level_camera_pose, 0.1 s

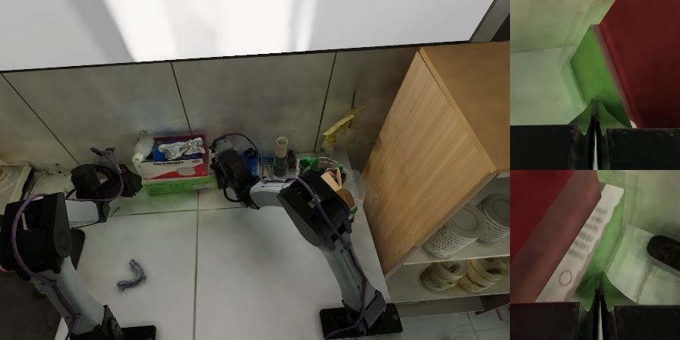R -139 862 559, -53 44 72, 83 11 55, 0. L -375 852 531, 42 37 83, 88 -40 -27, 0. Camera 893, -1 83 55, 100 2 0
R465715390447544572583511555000 L406713383542537583588460473000

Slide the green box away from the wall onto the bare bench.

R462712374436543563575519563000 L419713367554539575580450468000
